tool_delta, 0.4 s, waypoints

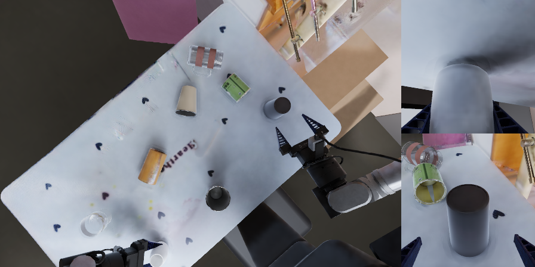R 310 822 78, -41 35 84, 90 0 44, 102. L -152 886 -391, 67 74 -5, 7 0 100, 58. Camera 930, 0 100 5, 100 0 0

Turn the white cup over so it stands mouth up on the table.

R500500500500500500501 L501500500500500500527
